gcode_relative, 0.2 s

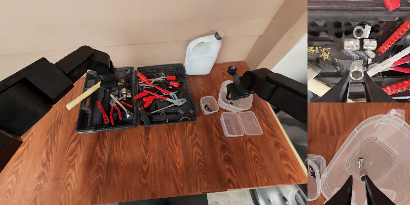R 550 -315 61, 14 5 -99, 25 -97 -1, 20. L 604 239 70, -1 2 -100, -99 -11 1, 23. Base. Camera 214 21 617, 49 3 -87, 0 -100 -4

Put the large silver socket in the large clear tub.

T1 G91 G1 X1.6 Y1.5 Z27.6 A-0.2 B0.0 C0.4 S21.5
T2 G91 G1 X-4.1 Y-7.1 Z25.2 A-0.8 B0.5 C-0.2 S11.9
M100 (base) 0.2 0.0 0.0
